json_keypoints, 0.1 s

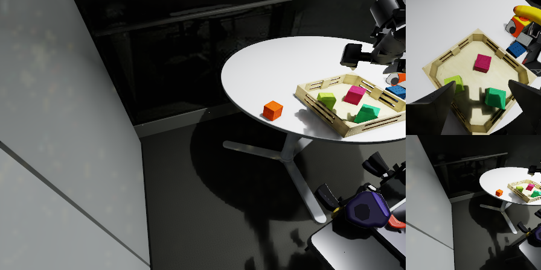R 470 -186 184, 38 -47 -79, -78 -62 -1, 79. Camera 157 517 527, 66 -25 -71, -43 -90 -9
{"arm": {"points": [424.5, -129.0, 279.3, 508.8, -155.3, 184.3, 431.5, -216.5, 183.8]}}

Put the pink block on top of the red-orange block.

{"arm": {"points": [464.3, -165.6, 234.6, 538.3, -204.8, 135.3, 449.6, -249.7, 136.7]}}
